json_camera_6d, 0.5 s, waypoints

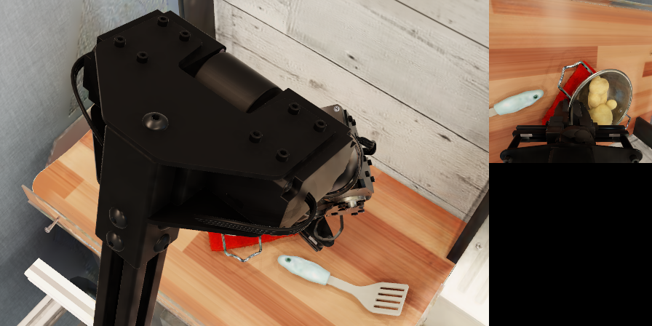R 26 51 657, -32 25 91, -71 -70 -6, 7. Camera 618, 0 -52 -86
{"arm": {"position": [0.026, 0.051, 0.657], "rotation": [-0.623, 0.668, -0.406, -0.713, -0.699, -0.056], "gripper": 0.007}}

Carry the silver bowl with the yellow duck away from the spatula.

{"arm": {"position": [0.017, 0.033, 0.647], "rotation": [-0.582, 0.695, -0.422, -0.743, -0.665, -0.070], "gripper": 0.000}}
